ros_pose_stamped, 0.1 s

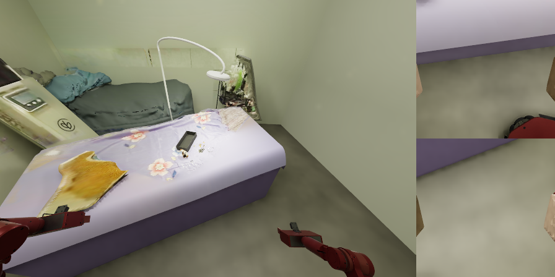R 518 -402 -19, 52 2 -85, 0 -100 -2, 74. L 466 495 236, 39 9 -92, 23 -97 0, 74. Base. Head 0 40. Camera 269 1 809, 76 1 -65, 1 -100 0
right_pose: {position: {x: 0.5177, y: -0.4018, z: -0.0191}, orientation: {x: -0.962, y: 0.005, z: -0.272, w: 0.010}}
right_gripper: {position: 0.0739}
left_pose: {position: {x: 0.4659, y: 0.4951, z: 0.2357}, orientation: {x: -0.972, y: -0.115, z: -0.204, w: 0.022}}
left_gripper: {position: 0.0740}
base: {forward: 0.0000, left: 0.0000, turn_left: 0.000}
head: {pan: 0.000, tilt: 0.699}

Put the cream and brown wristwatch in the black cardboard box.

right_pose: {position: {x: 0.5176, y: -0.4019, z: -0.0191}, orientation: {x: -0.962, y: 0.005, z: -0.271, w: 0.010}}
left_pose: {position: {x: 0.4659, y: 0.4951, z: 0.2355}, orientation: {x: -0.972, y: -0.115, z: -0.204, w: 0.022}}
base: {forward: 0.0095, left: 0.0033, turn_left: -0.017}
